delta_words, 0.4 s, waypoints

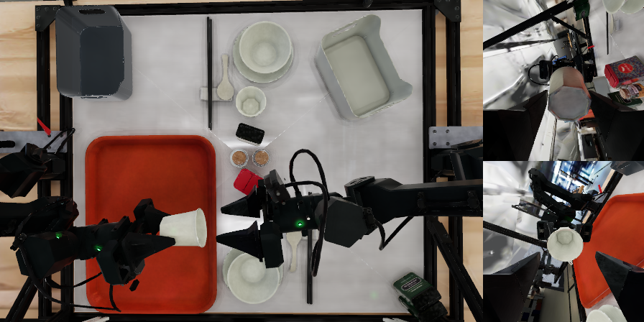R -40 502 -107, -99 7 -14, 1 92 40, 77. L -134 506 -121, 99 -8 14, 3 94 34, 55. Camera 697, -3 100 0, 100 3 0

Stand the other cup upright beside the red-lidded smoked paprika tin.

R right 0 open 1 L down 3 tipleft 1 close 41
